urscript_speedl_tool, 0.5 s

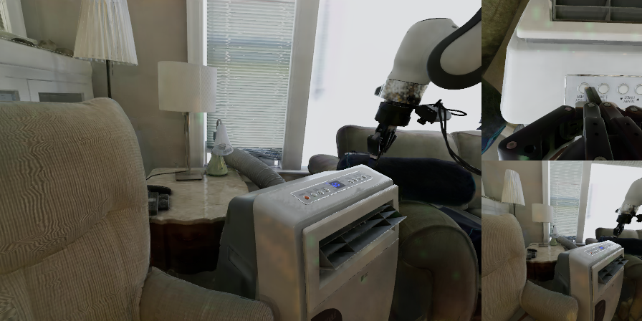R 374 162 628, -11 98 15, -79 1 -62, 0. Camera 459, 1 26 97, 100 -4 0

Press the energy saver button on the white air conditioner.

speedl(in_tool([0.000, 0.000, 0.005, 0.00, 0.00, 0.00]), a=5)
rq_move(255)
